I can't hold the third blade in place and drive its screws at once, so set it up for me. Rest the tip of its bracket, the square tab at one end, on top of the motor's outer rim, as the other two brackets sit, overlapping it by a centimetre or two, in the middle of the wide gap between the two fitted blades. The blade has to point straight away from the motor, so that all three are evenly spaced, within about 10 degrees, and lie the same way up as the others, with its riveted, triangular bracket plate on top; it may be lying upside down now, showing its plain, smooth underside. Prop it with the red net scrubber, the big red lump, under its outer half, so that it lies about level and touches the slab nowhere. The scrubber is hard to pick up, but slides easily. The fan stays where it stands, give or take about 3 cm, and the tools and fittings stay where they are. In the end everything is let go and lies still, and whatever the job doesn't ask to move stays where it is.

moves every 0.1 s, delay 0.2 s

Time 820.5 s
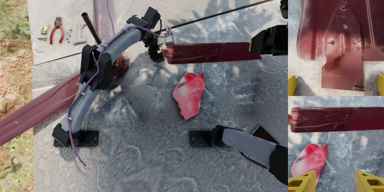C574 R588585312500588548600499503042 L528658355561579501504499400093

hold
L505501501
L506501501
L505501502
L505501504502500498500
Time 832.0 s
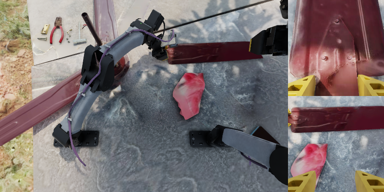C574 R588585312500588548600499503042 L534658353565576501501501400047

L491510498498500503490
L491510498498500503490
L491510498498500503490
L491510498498500503490
L491510498498500503490
L489495492499501505490
L487481486499503507490
L485467480500504509490
L481452477501505511490
L478440471502508512490
L476430466503510512490
L481439470503509509490
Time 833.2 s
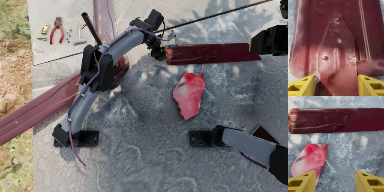C574 R588585312500588548600499503042 L531656351561579500501499400047

L480439468503511508490
L480438467503512507490
L476434464504514507490
L480439468504512505490
L479437466504513504490
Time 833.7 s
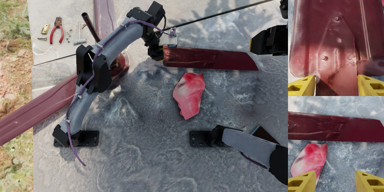C574 R588585312500588548600499503042 L525646343551586494494497400047

L478439464505514503490
L474439459505516502490
L470441454505517501490
L470445452505518499490
L480453465506514497490
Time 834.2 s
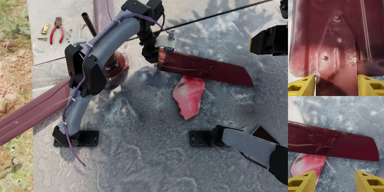C574 R588585312500588548600499503042 L517637333541590487482494402047

L481456469506514496490
L480458469506514496490
L474460473506514499490
L471459480508514501490
L469462489509512503490
